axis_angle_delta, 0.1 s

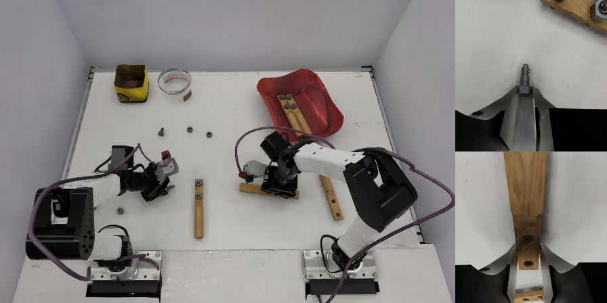R 220 -172 23, 1 13 -99, 99 -15 -1, 26. L 236 219 20, 30 -63 -72, -90 -44 1, 20. Camera -164 18 978, 49 0 -87, -1 -100 0

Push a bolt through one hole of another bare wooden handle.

right position: 0.0 0.0 0.0; gripper: 0.0
left position: -0.1 -0.1 0.0; rotation: -0.16 0.02 0.99 0.5; gripper: 0.0
